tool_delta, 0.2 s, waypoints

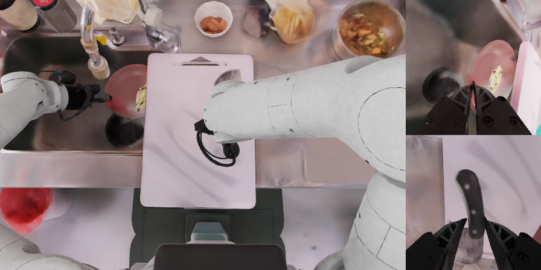R 51 758 182, 1 99 14, -99 3 -11, 37. L -303 876 310, 51 82 26, 80 -57 20, 3. Camera 861, -1 98 21, 100 1 0

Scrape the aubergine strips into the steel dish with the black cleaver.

R500487496505500498463 L500500500500500500497
